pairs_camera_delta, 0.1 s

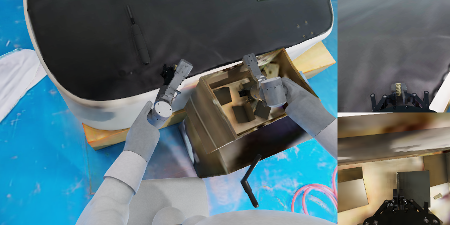R 335 -98 921, -1 -13 99, 94 -33 -3, 3. L 25 -177 836, 22 -74 64, 89 42 18, 10. Camera 1486, 17 -34 -92

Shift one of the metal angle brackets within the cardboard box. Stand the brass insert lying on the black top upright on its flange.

R: position x=-9 y=-6 z=-22 rotation rx=-0.9 ry=-3.1 rz=+1.0 grip=-3 | L: position x=+3 y=-1 z=-11 rotation rx=+0.0 ry=+0.1 rz=-0.2 grip=-10
